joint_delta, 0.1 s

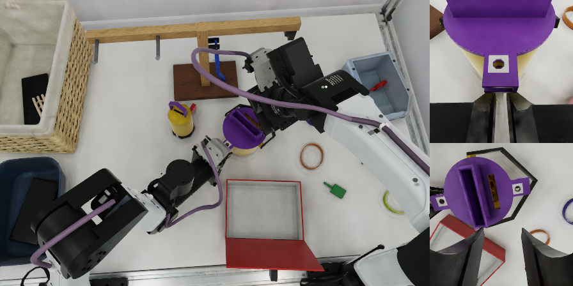R joints 24 97 82 -47 -4 -6, 345 -143 156, 39 23 -89, 52 -85 1, 43. L joints -48 120 37 72 2 0, 311 -41 39, 64 -74 -22, -76 -66 1, 8. Camera 68 -4 811, 33 -1 -94, -7 -100 -1

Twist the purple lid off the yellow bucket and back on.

R527500520488479474501 L500500500500500500492
